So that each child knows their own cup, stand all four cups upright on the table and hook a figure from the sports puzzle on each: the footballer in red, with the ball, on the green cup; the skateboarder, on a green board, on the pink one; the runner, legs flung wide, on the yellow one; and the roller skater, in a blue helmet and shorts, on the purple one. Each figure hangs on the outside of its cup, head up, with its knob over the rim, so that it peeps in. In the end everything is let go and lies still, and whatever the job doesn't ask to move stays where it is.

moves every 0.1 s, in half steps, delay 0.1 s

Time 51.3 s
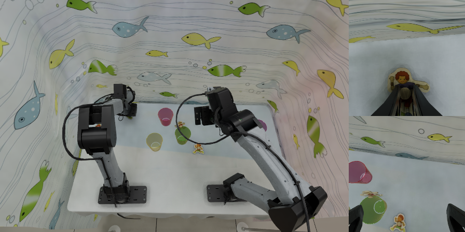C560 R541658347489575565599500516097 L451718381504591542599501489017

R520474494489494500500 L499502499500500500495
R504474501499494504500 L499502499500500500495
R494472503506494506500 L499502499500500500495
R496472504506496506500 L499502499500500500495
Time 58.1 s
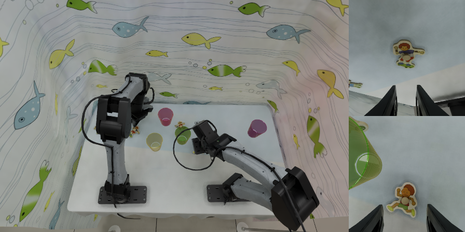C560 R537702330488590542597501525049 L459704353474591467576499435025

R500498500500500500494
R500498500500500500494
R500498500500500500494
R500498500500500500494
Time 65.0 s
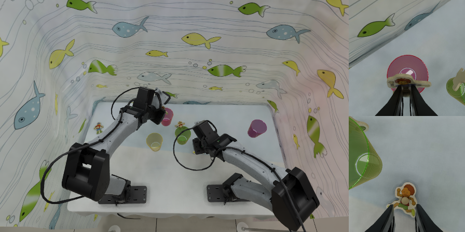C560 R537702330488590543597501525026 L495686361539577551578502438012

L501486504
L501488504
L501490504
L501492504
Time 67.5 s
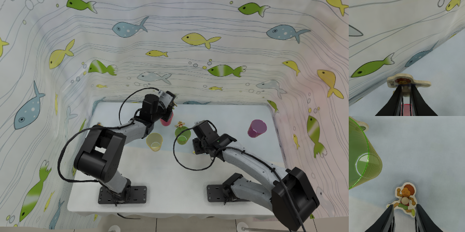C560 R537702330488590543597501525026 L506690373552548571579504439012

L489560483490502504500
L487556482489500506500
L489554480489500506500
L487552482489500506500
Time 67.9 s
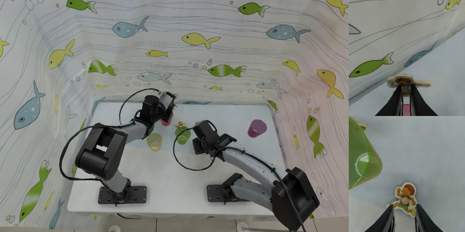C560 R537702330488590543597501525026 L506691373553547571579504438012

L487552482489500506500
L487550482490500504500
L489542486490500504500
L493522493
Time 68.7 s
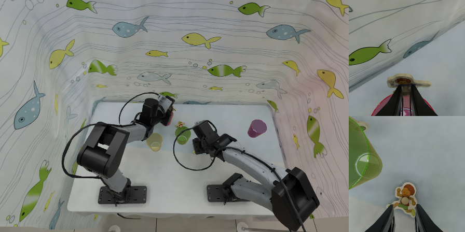C560 R537702330488590543597501525026 L505697371552551568579502439012

hold
hold
hold
R506528492497500497500 L500500500500500500514
R510554482493502496500 L500500500500500500514
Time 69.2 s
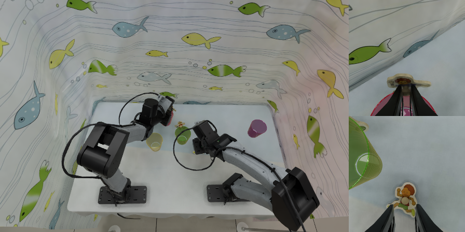C560 R537703330488589543597501525026 L505697371552551568579502438014

R510570482492502494500 L500476497507500499508
R506570489494502494500 L499452496513500496500
R499552499499502499500 L486420486516496493500
R499540501500502500500 L473390479520492492500
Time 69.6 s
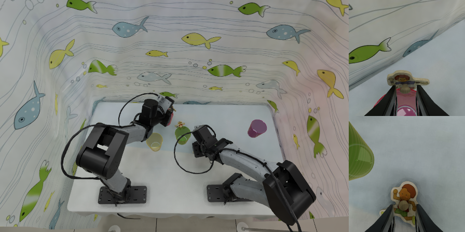C560 R537712329488590542597501525026 L504696370552551569579503438025

R499524501 L441360471516478490540
R501516496 L414344470511466492540
R503510494 L383362467500456494540
R501508496 L366378470494450497534
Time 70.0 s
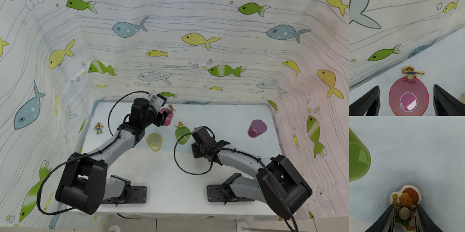C560 R537715330487589543597502525026 L497682363548550572582502443064

R501508496499500499495 L367396477489450500522
R501506496499500499495 L377410478489452503506
R501506496499500499494 L407446483489462503500
R501504499499500499494 L429476483486470503500
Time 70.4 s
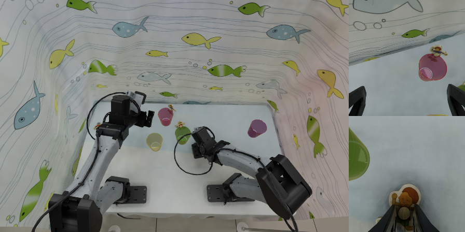C560 R537715330488589543597502524021 L474672355527564572594498467098

R501502499500500497494 L459480493494482500500
R500500500501500499494 L479468507506488500500
R500500500501500499494 L490458516511492500500
R503500500501502499495 L491458514511494500500
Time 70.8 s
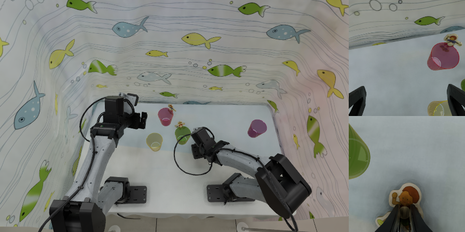C560 R537716329488590542597501525013 L468675351520571567597496475098

R504500501501500499495 L493458513511494500500
R504500501500500500495 L494458514511494500500
R503500500500500500495 L494468511508494500500
R503500500500500500507 L496480504506496500500
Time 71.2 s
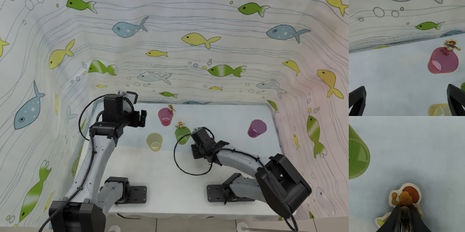C560 R537716329488590543597501524011 L467671353520569570597497476098

L499490501
L500494500
L500496500
hold
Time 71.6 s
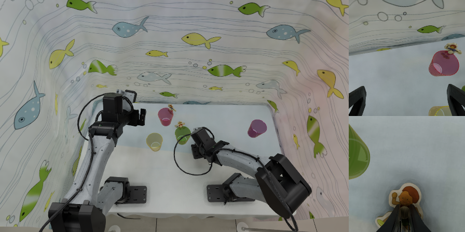C560 R537716329488590543597501524011 L467670353518568571597497478098

hold
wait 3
R493468513506496503500
R484434524510492507500
R515444518507490504500
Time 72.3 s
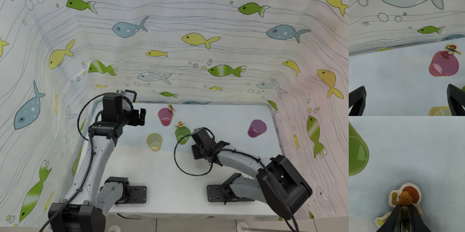C560 R538715328489590542597500525012 L467670353518568571597497478098

R541458519506486503500
R545492509500490500500
R533518499496490499500
R510530496496492501500
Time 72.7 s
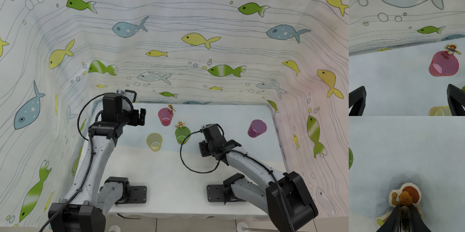C560 R546711330489589544597499525012 L467670353518568571597497478098

R496524504499494504500
R490514504499496504500
R492506503
R493502501
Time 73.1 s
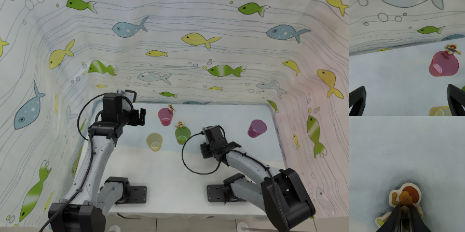C560 R547715330488590542596499528012 L467670353518568571597497478098

R493498504
R493498504
R493498504
R493498504
R494496506
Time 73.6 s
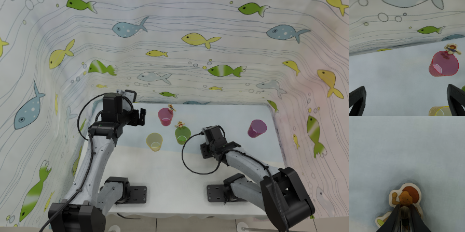C560 R547715330488590542596500528012 L467670353518568571597497478098

R496496504
R497494506
R497494506
R497494506
R497494506
R497494506503500500514 L490490510504516513500
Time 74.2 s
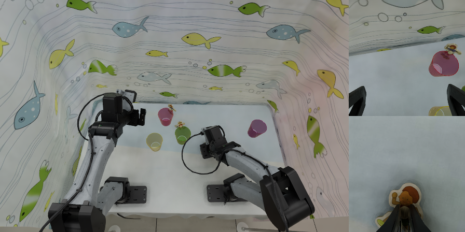C560 R546716330487590541596500528012 L467670353518568571597497478098

R497494506503500500514 L480482520506532525500
R497496506503500500508 L446502525493546544495
R497496506 L424536525477556559495
R487456527506502506500 L411558518466562565494
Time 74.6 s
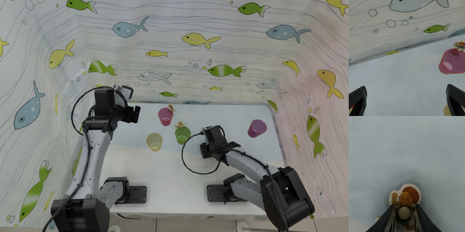C560 R546716330487590542596500528024 L459667356515571568594510468095

R477416548510504510500 L411560512460566565494
R476418544486510508500 L411554507456566563494
R484442527458516505500 L407552505453562563494
R493472510436520498500 L404552500452560565494
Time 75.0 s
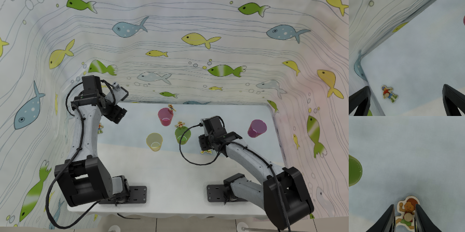C560 R544704336487592538596503526024 L443676357507589545576524440086

R494480503429522497500 L402552495450560563494
R494476500431522495500 L401552491446560562494
R499474499429522494500 L400552490443560562494
R504476487432520491500 L398554488442558561494
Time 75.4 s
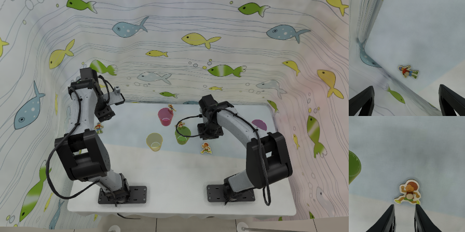C560 R544700337495600497599505514024 L429682357488597522547525415077

R510482479434520490500 L397556487440558559494
R509516475453514493500 L415580480442550546494
R506548477475508497500 L434602476446542537494
R503542477486504497500 L458604483463526525494
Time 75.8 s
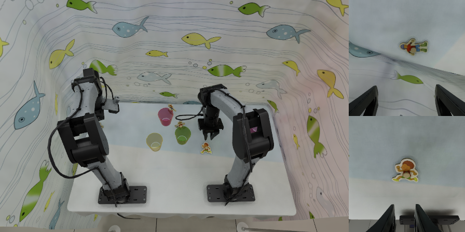C560 R546698335500594466600502505024 L417689357468595505520512403069

R506526472487504499500 L477604477473516513494
R506516472489504497500 L490574476480508506494
R506514475489502497500 L499552473483504503494
R506514475489502497500 L500538472484502501494
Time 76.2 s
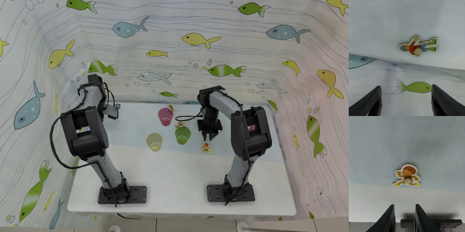C560 R545702336499594465600503504024 L411700359458591501509506401060

R507512476489502497500 L502538473486500500494
R506510480492502497500 L503536475486500497494
R504506487493502499500 L503536475486500497494
R501502493 L503530480489500497494
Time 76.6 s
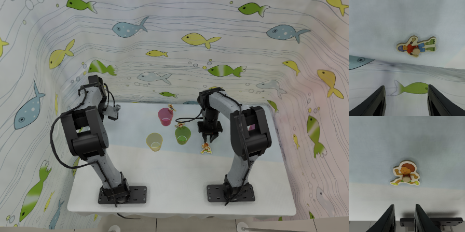C560 R546703334500592462600502503024 L411701358457590500508503400050

R501502496 L500520486493500499494
L499510493497500500494
L500504497499500501494
L500500500500500500494
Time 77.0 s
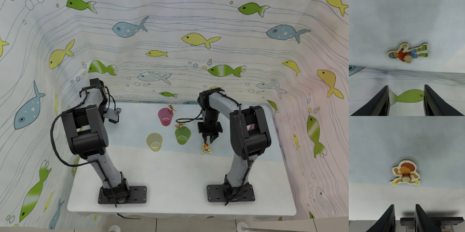C560 R546704333499592461600502503024 L411704356458591496508499400041

L500500500500500500494
L501500501500500500494
L501500501500500500494
L501500501500500500494
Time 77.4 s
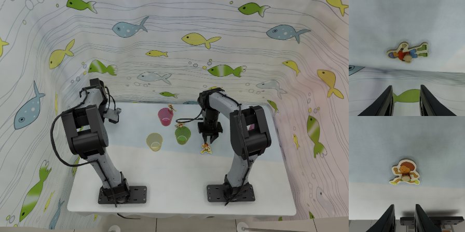C560 R546704333500592460600502502024 L411704356458591496508499400032

L501500501500500500494
hold
hold
hold
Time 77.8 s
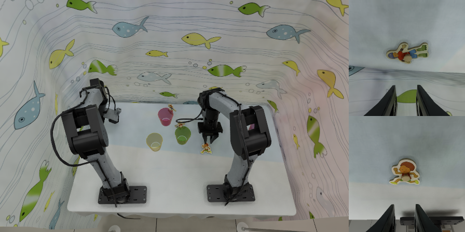C560 R546704333500592460600502502024 L411704356458591496508499400025

hold
R503520489499500499500
R506542480496502499500
R504558487
R500560500501502501500
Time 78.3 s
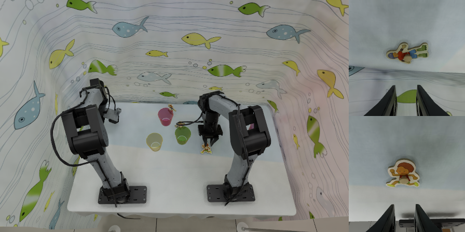C560 R547708331500591458600501502024 L411704356458591495508499400025

R497550508
R497538511506502500500
R496522510
R499510507
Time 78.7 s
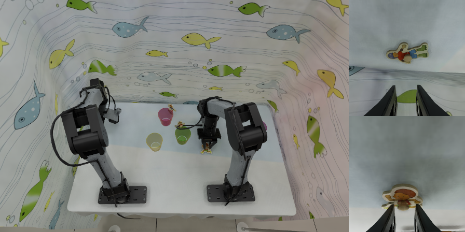C560 R547716331499591459600501501024 L411704356458591495508499400025

R497504506
R499502507
R499502507504500501495
R499502507504500501495
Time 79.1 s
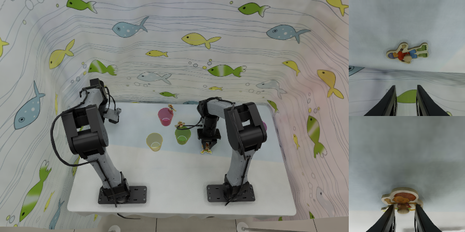C560 R547717331499591459600501501024 L411704356458591495508499400025

R499502504503500500494
R499500504503500500494
R499500504501500501494
R499500501501498501494
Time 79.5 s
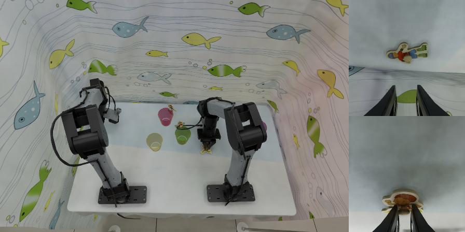C560 R547717331499591460600501501016 L411704356458591495508499400025

R499500501501498501495
R501500501500498500495
R501500501500498500495
R501498501500500500495
